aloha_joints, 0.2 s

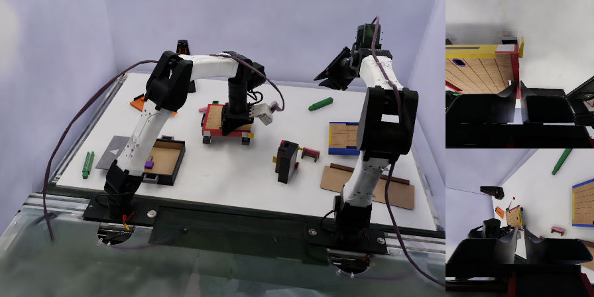R joints -1 77 72 -31 -25 40, 375 -220 263, 75 40 -53, -13 -69 -71, 18. L joints -40 128 112 -72 2 48, 335 54 68, 0 -4 -100, -100 -4 0, 6. Camera -714 -79 863, 77 11 -63, 14 -99 0
[-0.693, 2.232, 1.954, -1.261, 0.041, 0.839, 0.07, -0.012, 1.346, 1.262, -0.536, -0.430, 0.702, 0.20]

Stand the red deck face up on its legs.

[-0.696, 2.207, 1.934, -1.281, 0.018, 0.829, 0.00, -0.019, 1.343, 1.259, -0.530, -0.447, 0.698, 0.20]
